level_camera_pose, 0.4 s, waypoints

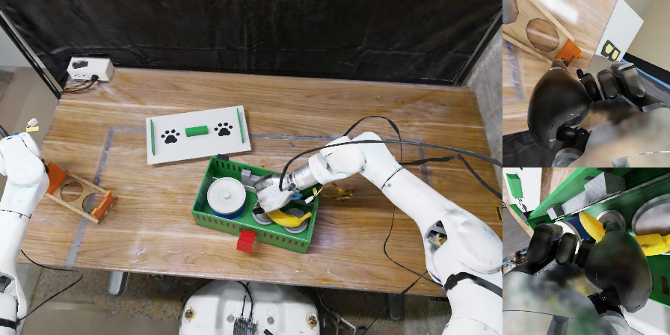R 47 968 387, -12 94 33, 97 4 25, 26, tips -27 -144 238, -26 -180 240, -7 -144 142, 13 -146 137, 32 -150 128. L -607 936 474, 4 98 -17, -89 11 45, 28, tips -33 150 231, -33 186 232, -12 153 144, 5 159 133, 24 162 123. Camera 1038, 0 89 46, 100 0 0
R512742347488594533597504525026t500500500i500500500m500500500r500500500l500500500 L348734369504598483411511545028t500500500i500500500m500500500r500500500l500500500

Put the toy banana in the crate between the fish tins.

R512744347488594532597504526000 L348734369504598483411511545030
